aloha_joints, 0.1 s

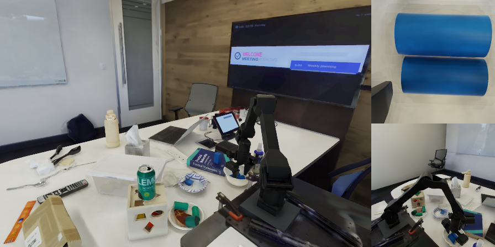R joints -46 139 77 -30 0 -35, 264 -271 47, -2 3 -100, -19 -98 -3, 72. Camera -179 566 636, 68 -65 -33, -68 -73 4
[-0.802, 2.426, 1.340, -0.515, -0.007, -0.614, 0.83]

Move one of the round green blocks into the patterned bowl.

[-0.805, 2.390, 1.339, -0.551, -0.012, -0.617, 0.84]
